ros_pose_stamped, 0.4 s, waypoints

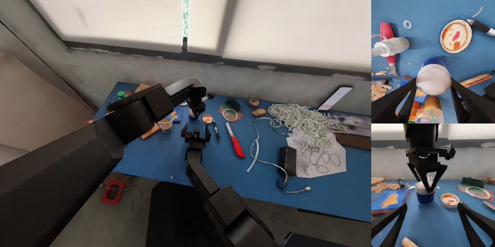R 523 -46 66, 99 -15 -3, -15 -99 1, 99. L 614 -36 73, -1 1 -100, -92 -39 1, 62. Base. Camera 216 24 614, 51 -2 -86, -1 -100 1
right_pose: {position: {x: 0.5227, y: -0.0455, z: 0.0660}, orientation: {x: 0.717, y: -0.053, z: 0.693, w: 0.056}}
right_gripper: {position: 0.0990}
left_pose: {position: {x: 0.6136, y: -0.0362, z: 0.0731}, orientation: {x: -0.835, y: 0.550, z: 0.010, w: 0.002}}
left_gripper: {position: 0.0620}
base: {forward: 0.0000, left: 0.0000, turn_left: 0.000}

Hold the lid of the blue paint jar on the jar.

right_pose: {position: {x: 0.5224, y: -0.0455, z: 0.0660}, orientation: {x: 0.717, y: -0.052, z: 0.693, w: 0.056}}
right_gripper: {position: 0.0999}
left_pose: {position: {x: 0.5864, y: -0.0539, z: 0.0892}, orientation: {x: -0.752, y: 0.658, z: 0.005, w: -0.015}}
left_gripper: {position: 0.0210}
